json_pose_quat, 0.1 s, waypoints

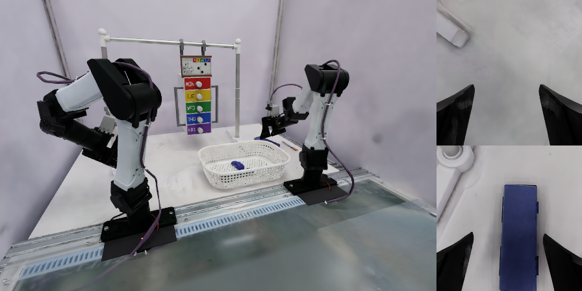R 388 -349 65, 82 25 -51, 28 -96 -2, 81. L 210 386 121, 54 -47 -70, -71 -70 -7, 74. Camera -499 243 456, 86 -30 -40, -33 -94 0
{"right": {"position": [0.388, -0.349, 0.065], "rotation": [0.078, -0.860, -0.119, -0.489], "gripper": 0.081}, "left": {"position": [0.210, 0.386, 0.121], "rotation": [0.118, 0.845, -0.370, 0.369], "gripper": 0.074}}

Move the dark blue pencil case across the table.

{"right": {"position": [0.395, -0.362, 0.065], "rotation": [0.068, -0.860, -0.110, -0.494], "gripper": 0.082}, "left": {"position": [0.201, 0.368, 0.122], "rotation": [0.161, 0.844, -0.346, 0.376], "gripper": 0.075}}
